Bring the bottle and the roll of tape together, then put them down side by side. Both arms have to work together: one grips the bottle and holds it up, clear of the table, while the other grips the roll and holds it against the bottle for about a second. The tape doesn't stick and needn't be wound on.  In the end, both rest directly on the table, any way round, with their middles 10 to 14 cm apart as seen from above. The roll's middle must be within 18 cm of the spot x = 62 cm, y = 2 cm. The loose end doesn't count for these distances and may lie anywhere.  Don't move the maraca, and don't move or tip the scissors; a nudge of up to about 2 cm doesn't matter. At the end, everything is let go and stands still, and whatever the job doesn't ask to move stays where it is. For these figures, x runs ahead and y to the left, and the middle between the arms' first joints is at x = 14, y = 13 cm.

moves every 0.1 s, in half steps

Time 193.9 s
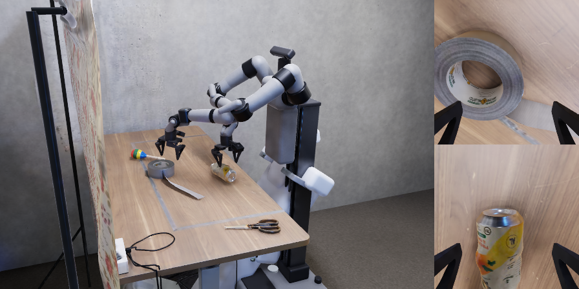C521 R512687674506600493416501446089e499617754 L441686697493600503590508456089e525614656

R504508518513504511500e497490473
R504504514511504510500e497492478
R500502511507504509500e500494483
R501500504504500506500e500496489
Re499498496
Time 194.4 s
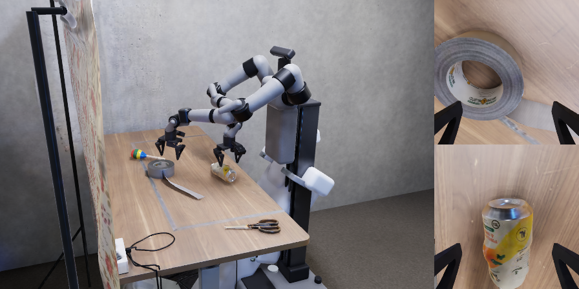C521 R513688677500600499415500448089e499616750 L441686697493600503590508456089e525614656

hold
hold
hold
hold
hold
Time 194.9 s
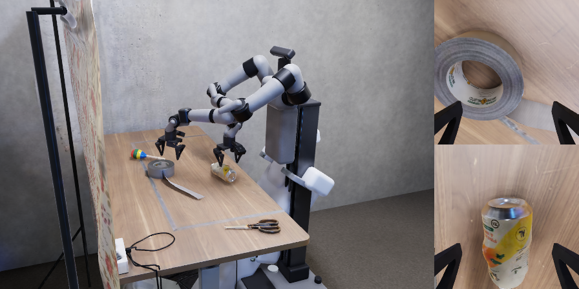C521 R513688677500600500415500447089e499616750 L441686697493600503590508456089e525615656

hold
R499514502 L501510496
R497524501 L503522492
R497532501498498499500 L501530490
R501532498 L500530494
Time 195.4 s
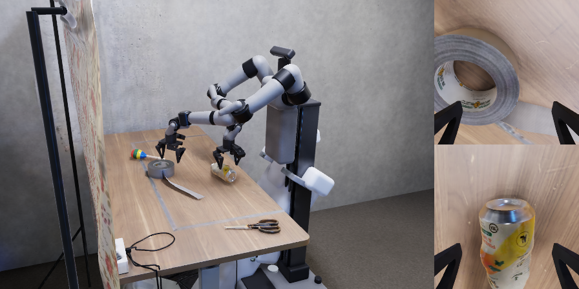C521 R513692678500600501415500447089e499618750 L442691694494600502590506457089e525616656

R498522499 L499520497
R498520499 L498516506
R499520497499498502500 L496516505
R501524498e501504496 L497520503
R501522496 L497520501
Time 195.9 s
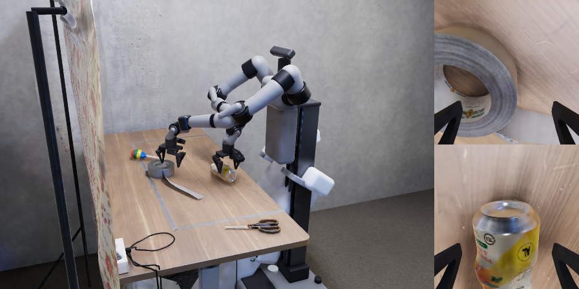C521 R512697678499600502415500447089e500620750 L442696694494600502590506456089e525618657

R503516492 L497516503
R501516496 L498514506
R503514497 L496510505
R502514494 L496508505502500501474
R500512494 L496508505501500503474
